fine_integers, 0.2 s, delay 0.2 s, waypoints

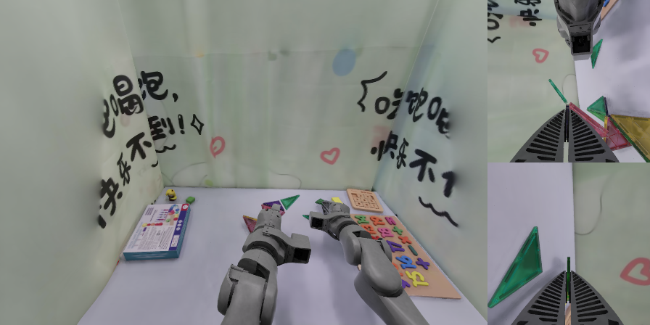R 484 -302 40, 91 -13 -39, 39 -6 92, 5. L 349 -79 147, 91 -28 -30, -28 12 -95, 4. Base. Camera -120 24 584, 87 0 -50, 0 -100 0
48438,-30157,4024,15865,13714,9107,495,34901,-7897,14736,-12131,16916,-12093,363,0,0,0

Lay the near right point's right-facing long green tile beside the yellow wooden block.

48419,-30138,3851,15898,13795,9177,0,34868,-7892,14667,-12157,16947,-12070,0,-2,-1,5
